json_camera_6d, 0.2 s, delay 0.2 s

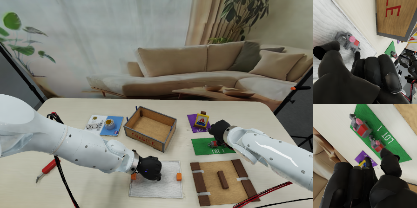R 308 171 709, 3 71 71, 3 71 -71, 40, tips -12 -128 195, -10 -176 193, -20 -127 109, -5 -129 101, 11 -125 93. L -24 308 665, 0 55 83, 100 -6 4, 44, tips -32 107 193, -32 162 189, -33 122 110, -15 126 104, -3 128 97. Camera 704, -1 -72 -70
{"right": {"position": [0.308, 0.171, 0.709], "rotation": [0.999, -0.036, 0.000, 0.025, 0.706, -0.708], "gripper": 0.040, "thumb": [-0.012, -0.128, 0.195], "index": [-0.010, -0.176, 0.193], "middle": [-0.020, -0.127, 0.109], "ring": [-0.005, -0.129, 0.101], "little": [0.011, -0.125, 0.093]}, "left": {"position": [-0.024, 0.308, 0.665], "rotation": [-0.067, -0.831, 0.552, 0.998, -0.056, 0.038], "gripper": 0.044, "thumb": [-0.032, 0.107, 0.193], "index": [-0.032, 0.162, 0.189], "middle": [-0.033, 0.122, 0.110], "ring": [-0.015, 0.126, 0.104], "little": [-0.003, 0.128, 0.097]}}

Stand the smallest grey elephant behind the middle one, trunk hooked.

{"right": {"position": [0.309, 0.172, 0.709], "rotation": [0.999, -0.036, -0.002, 0.024, 0.706, -0.708], "gripper": 0.044, "thumb": [-0.011, -0.129, 0.194], "index": [-0.009, -0.175, 0.193], "middle": [-0.020, -0.127, 0.109], "ring": [-0.005, -0.129, 0.101], "little": [0.011, -0.125, 0.092]}, "left": {"position": [-0.024, 0.304, 0.668], "rotation": [-0.068, -0.832, 0.551, 0.998, -0.056, 0.038], "gripper": 0.044, "thumb": [-0.032, 0.107, 0.193], "index": [-0.032, 0.162, 0.189], "middle": [-0.033, 0.122, 0.110], "ring": [-0.015, 0.126, 0.104], "little": [-0.003, 0.128, 0.097]}}
